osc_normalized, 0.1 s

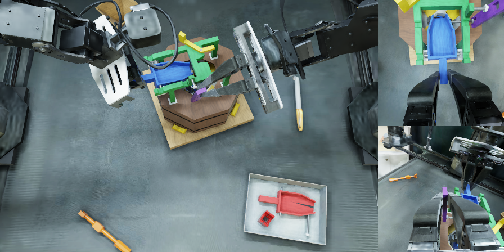R -7 -33 215, -33 93 -19, 89 37 28, 6. L 39 91 169, 15 -44 -88, -95 -33 1, 11. Camera -247 -8 722, 33 1 -94, 0 -100 0

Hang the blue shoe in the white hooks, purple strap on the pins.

[0.001, -0.005, -0.008, -0.005, -0.012, -0.012, 1.00, 0.012, 0.002, 0.003, -0.001, 0.000, 0.007, 1.00]
